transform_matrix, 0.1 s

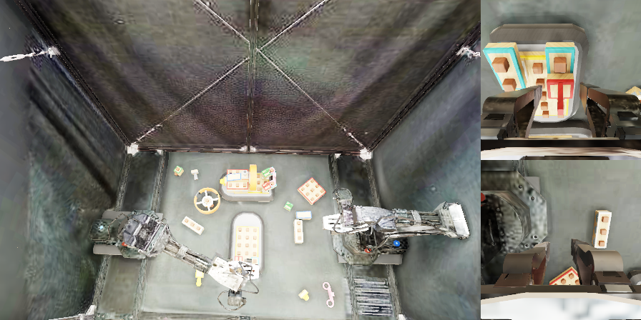R 1 -333 201, -1 0 -100, 0 100 0, 27. L -108 33 109, 35 0 -94, 2 100 1, 45. Camera -219 19 1228, 44 2 -90, 3 -100 0
right matrix: -1.000 -0.003 -0.010 0.001 -0.003 1.000 0.001 -0.333 0.010 0.001 -1.000 0.201; gripper: 0.027
left matrix: -0.937 0.017 0.348 -0.108 0.019 1.000 0.000 0.033 -0.348 0.006 -0.937 0.109; gripper: 0.045

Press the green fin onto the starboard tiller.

left matrix: -0.936 0.019 0.351 -0.106 0.023 1.000 0.006 0.034 -0.350 0.014 -0.936 0.110; gripper: 0.046
